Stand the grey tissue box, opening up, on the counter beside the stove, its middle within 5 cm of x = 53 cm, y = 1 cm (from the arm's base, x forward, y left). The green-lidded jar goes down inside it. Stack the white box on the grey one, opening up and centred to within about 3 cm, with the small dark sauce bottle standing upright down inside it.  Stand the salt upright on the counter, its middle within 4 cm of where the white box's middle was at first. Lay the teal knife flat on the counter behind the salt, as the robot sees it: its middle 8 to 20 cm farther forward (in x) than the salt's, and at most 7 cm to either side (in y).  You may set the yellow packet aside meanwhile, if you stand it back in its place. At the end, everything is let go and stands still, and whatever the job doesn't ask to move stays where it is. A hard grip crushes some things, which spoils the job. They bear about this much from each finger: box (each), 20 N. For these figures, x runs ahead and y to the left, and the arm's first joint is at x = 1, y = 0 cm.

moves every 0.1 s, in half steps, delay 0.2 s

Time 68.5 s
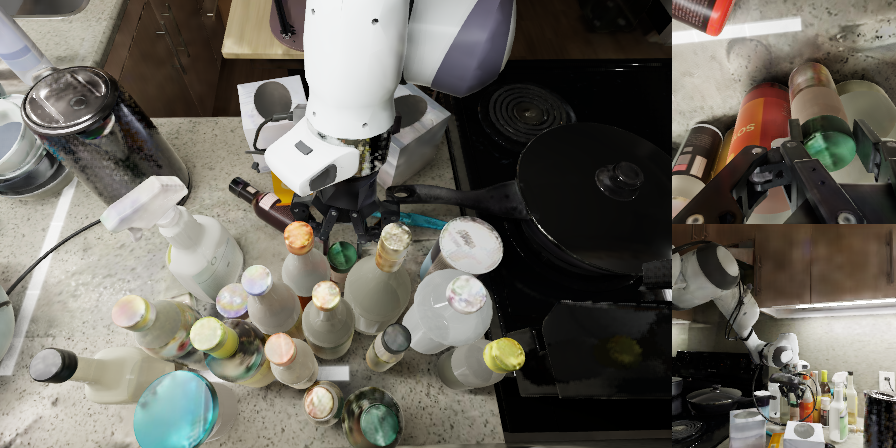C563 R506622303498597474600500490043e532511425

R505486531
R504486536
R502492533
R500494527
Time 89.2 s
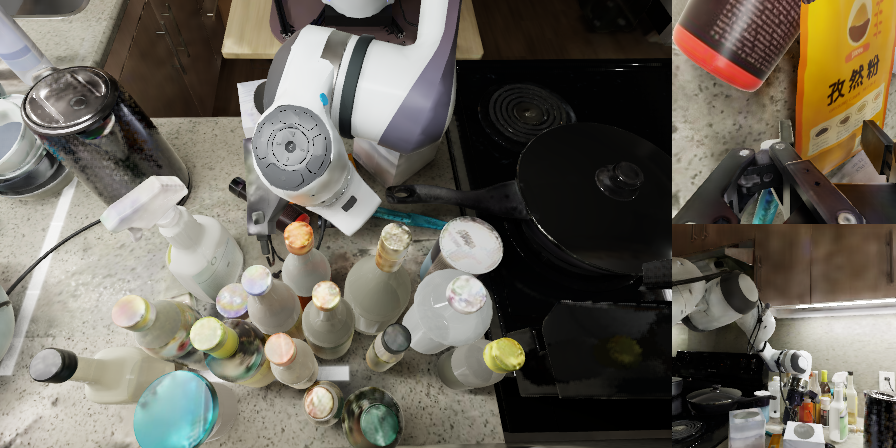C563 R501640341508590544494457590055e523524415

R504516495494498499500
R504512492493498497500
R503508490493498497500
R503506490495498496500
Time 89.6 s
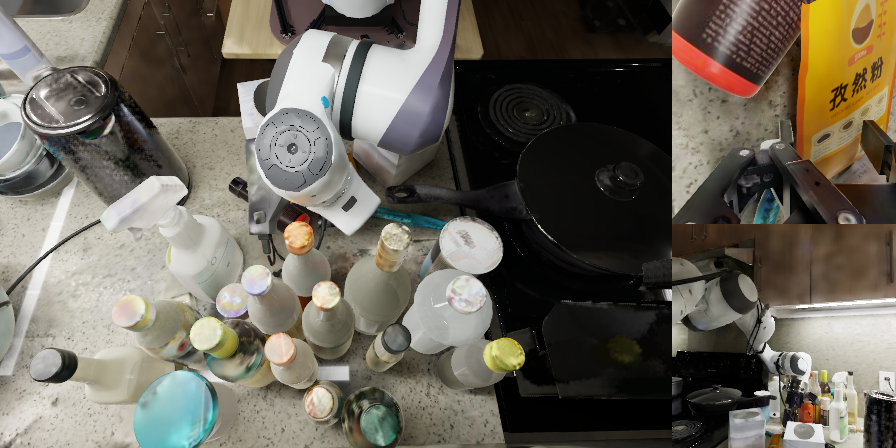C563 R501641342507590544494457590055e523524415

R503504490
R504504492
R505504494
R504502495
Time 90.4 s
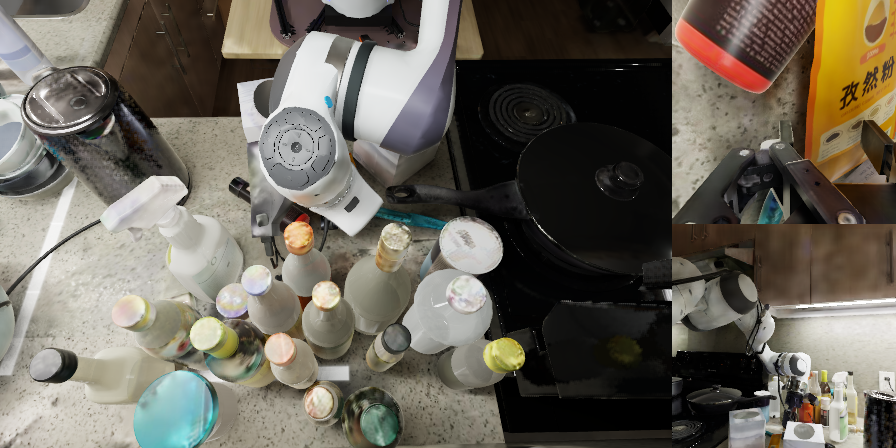C563 R502642341508591542492459591055e523524415

hold
hold
hold
hold
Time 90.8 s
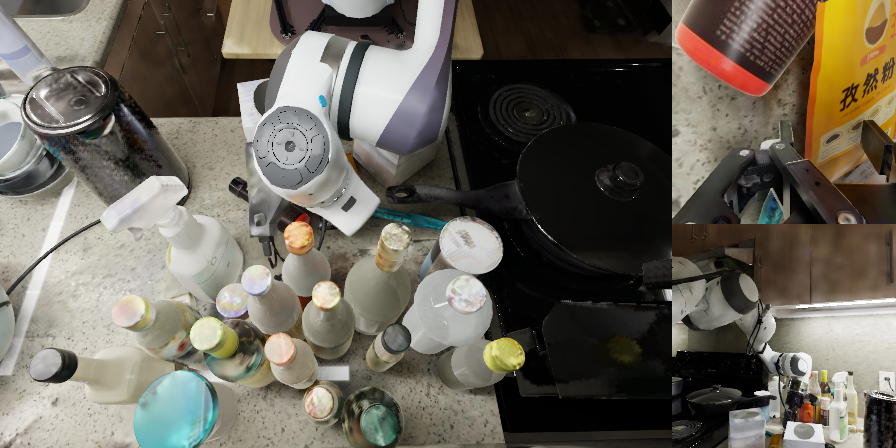C563 R502642341509590542492459591055e523524415

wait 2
R498500504
R497500507
R498500511
R496500515
R496500515
R497500512
R498500511
R499500508
R499500508
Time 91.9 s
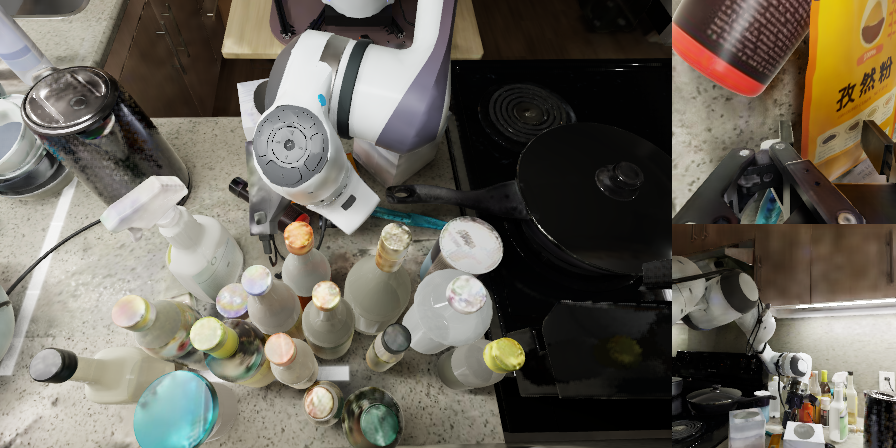C563 R502642341509590542493459591055e523524415

R499500508
R499500506
R499498506
hold
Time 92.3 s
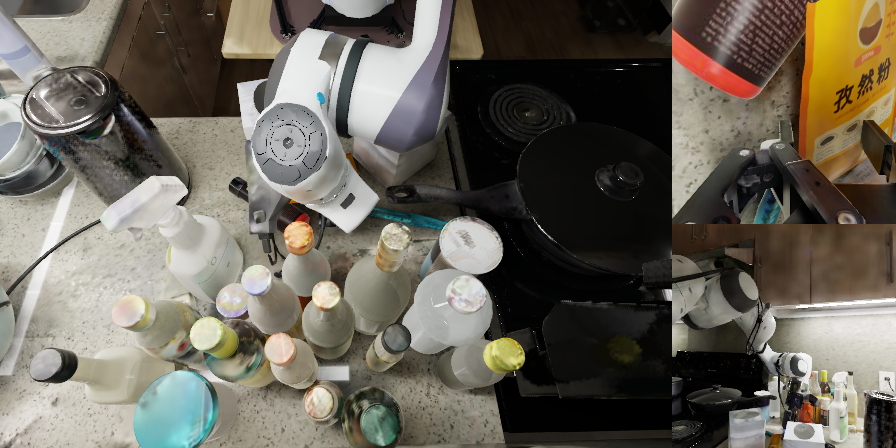C563 R501642342509590542493459591055e523523415

hold
hold
hold
R496500501
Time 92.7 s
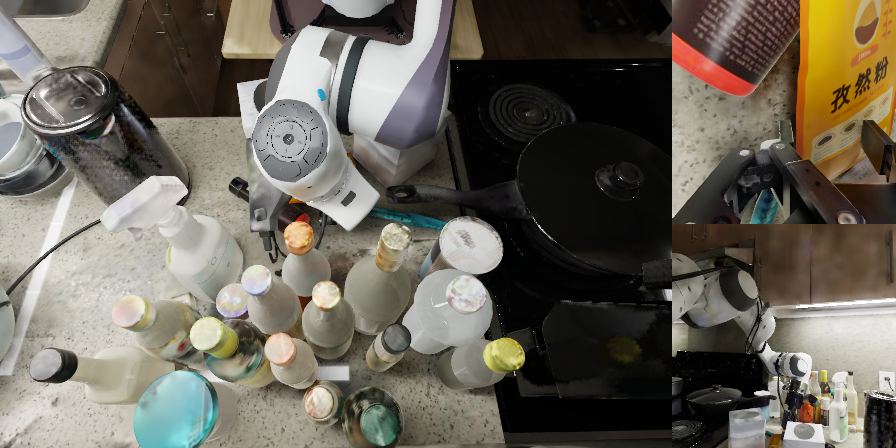C563 R502642342509590542492459591055e523523416

R494500499
R494500499
R494500499500500503460
R496500498500500503460
R497500500500500503460
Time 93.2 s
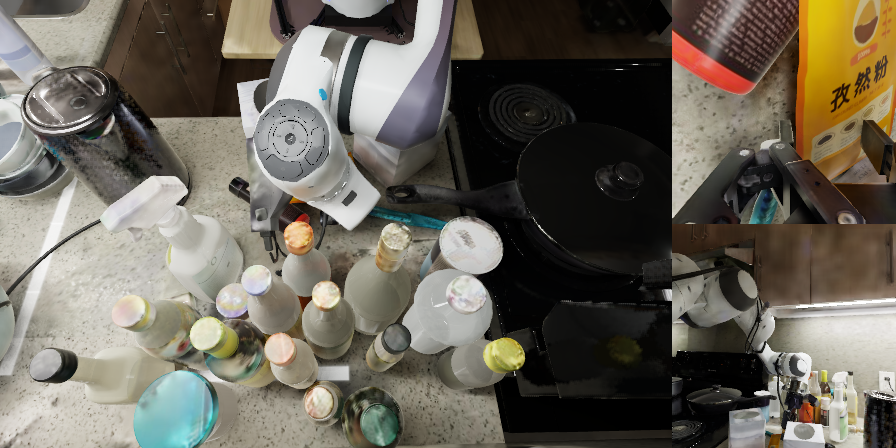C563 R502642342509591542492459591053e523522416

R500502500501500502460
R500502500501502502465
R501506502501502502470
R501510504503502500472
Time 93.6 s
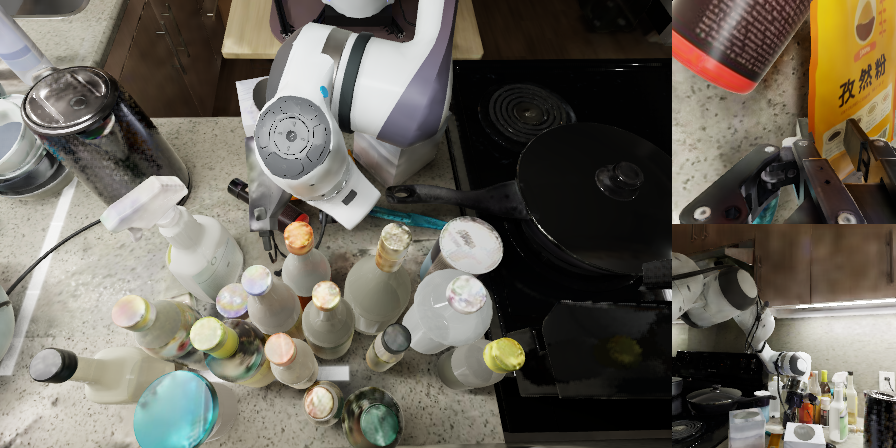C563 R501641342508591541492460591028e523522416

R501510504503502500472
R501510504503502500472
R501510504
R502510503
R502510503
R502510503
R501500504502502499490
R501490504500504497490
R501480504499504496490
R501470504500504493490
R501464504499506491474
R502462506499506488476
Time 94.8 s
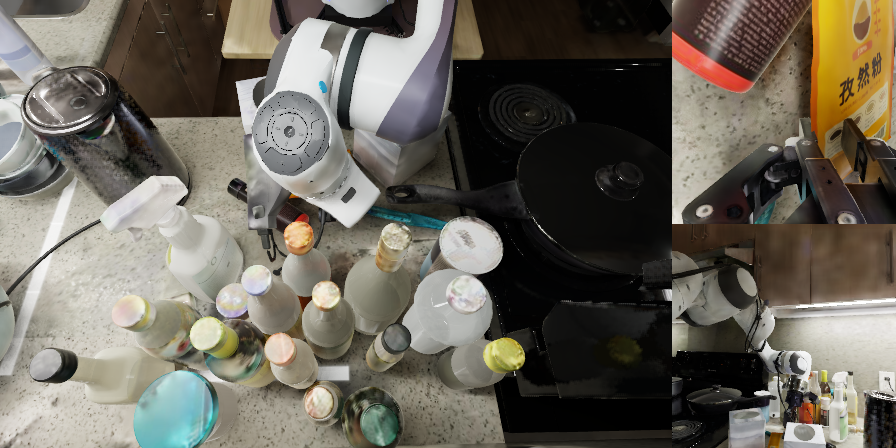C563 R501639342508591541493460591024e523521417

R504460505498506487478
R504460505498504487480
R508458504498504484482
R511458505498504484484
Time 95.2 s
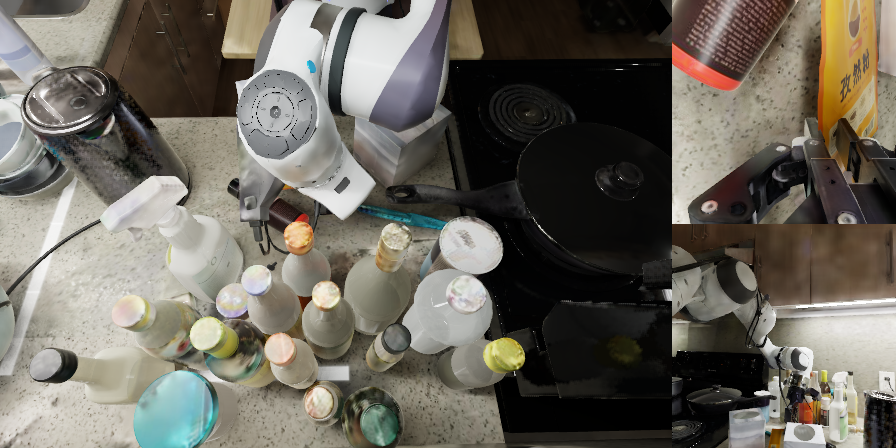C563 R500634342510591540494461592016e522518418

R511456505498504484486
R511454505498504484487
R512456506496504484488
R513456508493506483490
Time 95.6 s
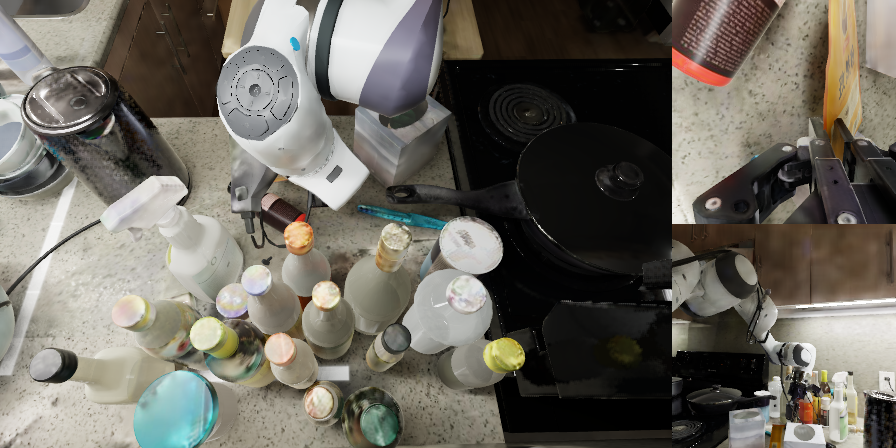C563 R499630343513591539494462592010e521515420

R513462508480510482491
R512468506468512483491
R513470508459514485491
R512470513457516484491
